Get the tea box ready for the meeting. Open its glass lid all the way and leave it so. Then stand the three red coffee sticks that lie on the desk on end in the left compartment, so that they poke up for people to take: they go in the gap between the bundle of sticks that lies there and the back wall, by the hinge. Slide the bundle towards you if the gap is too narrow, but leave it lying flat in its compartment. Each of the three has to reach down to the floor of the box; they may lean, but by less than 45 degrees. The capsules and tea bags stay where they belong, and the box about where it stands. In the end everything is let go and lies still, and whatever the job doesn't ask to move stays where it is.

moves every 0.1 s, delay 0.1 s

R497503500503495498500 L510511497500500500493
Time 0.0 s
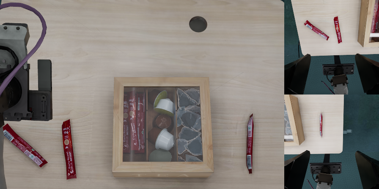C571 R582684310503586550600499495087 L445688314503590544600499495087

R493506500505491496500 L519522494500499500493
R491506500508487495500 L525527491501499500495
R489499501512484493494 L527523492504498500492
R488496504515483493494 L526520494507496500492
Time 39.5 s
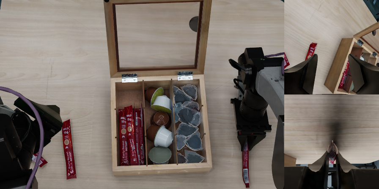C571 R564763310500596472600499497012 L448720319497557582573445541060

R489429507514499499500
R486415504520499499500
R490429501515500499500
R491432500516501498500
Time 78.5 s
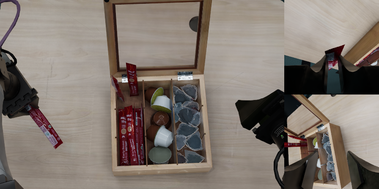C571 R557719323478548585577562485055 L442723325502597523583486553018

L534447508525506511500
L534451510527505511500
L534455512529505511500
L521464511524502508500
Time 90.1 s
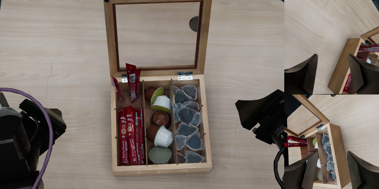C571 R557719323478548585577562485055 L447725318492560580573449545060

L503481499503503496500
L506482500504504498500
L507484501504504498500
L506485501503503499500
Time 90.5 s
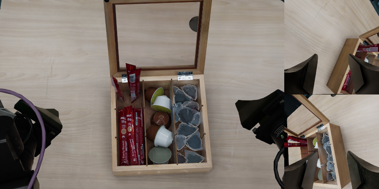C571 R557719323478548585577562485055 L447724318494560580572447545060

L505485501503503499500
L505485501503503499500
L504486501503502499500
L503491500
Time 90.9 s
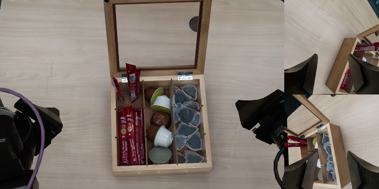C571 R557719323478548585577562485055 L448721318496559581572446543060

L502495499
L501497499
hold
hold
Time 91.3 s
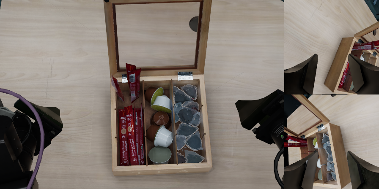C571 R557719323478548585577562485055 L448720318496558581572445542060

hold
hold
hold
hold
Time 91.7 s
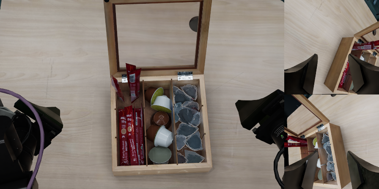C571 R557719323478548585577562485055 L448720318496558581572445542060

hold
hold
hold
hold
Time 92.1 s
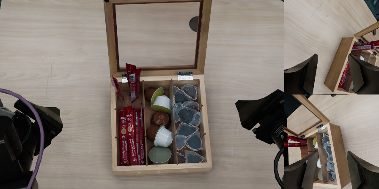C571 R557719323478548585577562485055 L448720318496558581572445542060

hold
hold
hold
hold
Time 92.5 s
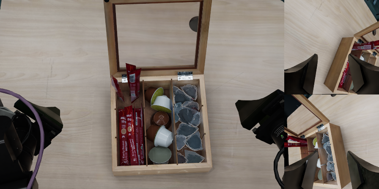C571 R557719323478548585577562485055 L448720318496558581572445542060

done
